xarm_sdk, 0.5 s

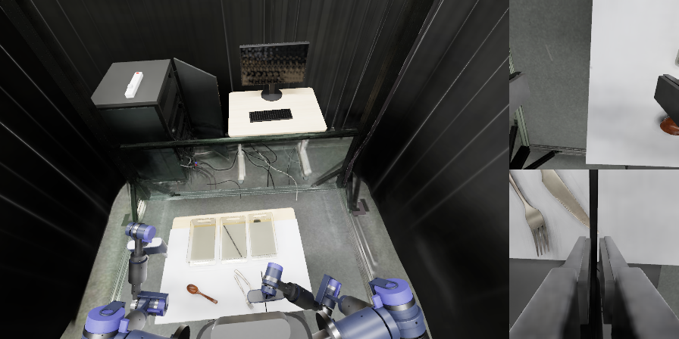R 180 -53 117, 12 2 -99, 4 -100 -1, 5. L 412 486 148, -2 1 -100, 3 -100 -1, 90. Camera -58 -16 1354, 64 -3 -77, -8 -100 -3
right.set_servo_cartesian([180.3, -53.2, 116.7, -179.2, -6.9, 2.1])
right.set_gripper_position(49)
left.set_servo_cartesian([412.0, 486.1, 148.3, -179.7, 0.9, 1.8])
left.set_gripper_position(847)

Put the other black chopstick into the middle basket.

right.set_servo_cartesian([259.8, -19.7, 117.7, -179.4, -7.7, 8.2])
right.set_gripper_position(0)
left.set_servo_cartesian([412.0, 485.9, 148.3, -179.6, 1.0, 1.8])
left.set_gripper_position(846)
